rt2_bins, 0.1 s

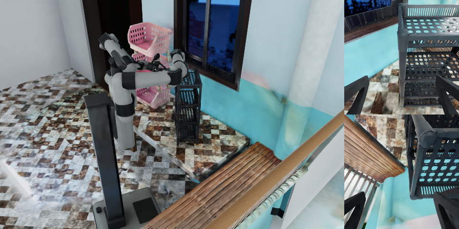R 453 133 573, 33 -10 -94, 33 94 1, 89. L 417 438 499, 88 -34 -34, -36 -93 0, 89. Camera -291 -1429 1482, 31 76 -56, 93 -38 0

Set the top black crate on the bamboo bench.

0 137 132 115 128 128 128 2 128 128 128 128 128 128 3
